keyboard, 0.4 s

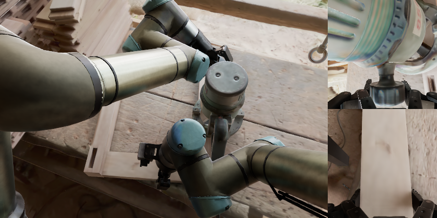R -67 755 244, -26 96 11, 11 -9 99, 80. L 140 626 492, 63 72 -28, -71 69 17, 52. Camera 768, -7 85 52, 100 8 0

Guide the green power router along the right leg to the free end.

R> x40 L> f1 w13 k1 l1 x40
